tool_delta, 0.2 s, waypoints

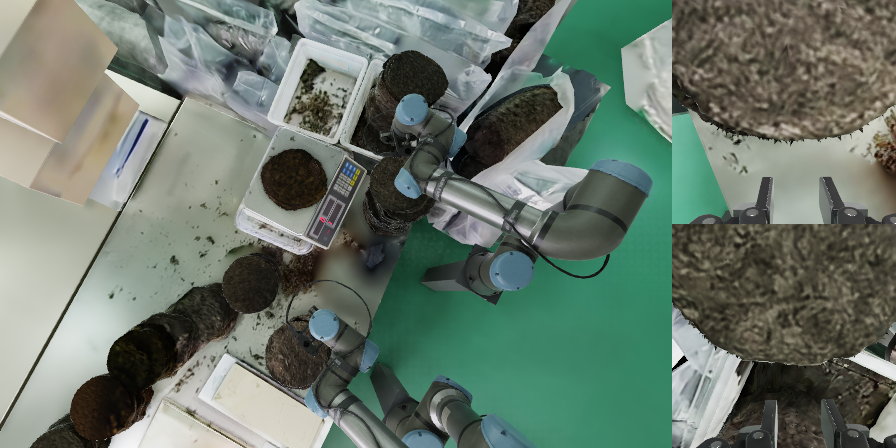R 207 1191 481, 4 99 10, -100 5 -7, 33. L -32 1285 -115, -2 100 -9, -71 5 70, 33. Camera 1415, 0 99 17, 100 0 0

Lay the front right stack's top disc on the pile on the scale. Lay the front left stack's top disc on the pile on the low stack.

R505501504500500500499 L504500504500500500499
